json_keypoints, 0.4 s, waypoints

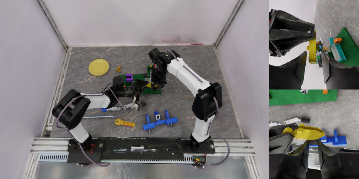R 291 -79 157, 10 17 -98, -9 -98 -17, 22. L 309 -32 150, 17 -96 -21, -16 18 -97, 35. Camera -160 0 962, 48 4 -88, 2 -100 -3
{"right": {"points": [278.7, -99.3, 275.1, 293.0, -59.1, 161.0, 289.4, -99.9, 153.8]}, "left": {"points": [288.2, 83.4, 175.0, 304.5, -27.0, 122.7, 313.3, -37.2, 176.4]}}

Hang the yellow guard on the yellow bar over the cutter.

{"right": {"points": [278.4, -99.2, 275.0, 292.7, -69.7, 159.1, 291.0, -89.3, 155.7]}, "left": {"points": [288.8, 83.7, 175.5, 308.7, -29.9, 141.0, 311.6, -33.5, 160.4]}}
